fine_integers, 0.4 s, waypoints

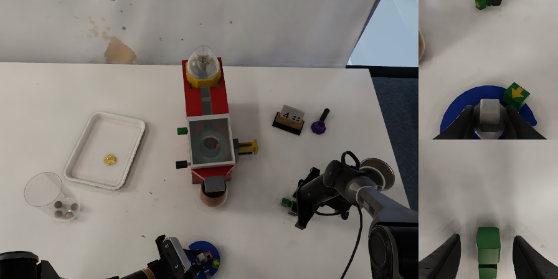R 282 -258 21, 6 20 -98, -93 36 2, 43. L 131 -1 53, 43 -73 -54, -86 -51 0, 26. Camera -5 -18 854, 50 0 -86, 2 -100 1
28215,-25772,2109,-16824,24530,1955,4327,13094,-84,5297,20874,-11959,11379,2594

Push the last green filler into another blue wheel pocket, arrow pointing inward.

28107,-25617,1738,-16931,24426,1864,4422,13074,-66,5296,20857,-11979,11386,1568
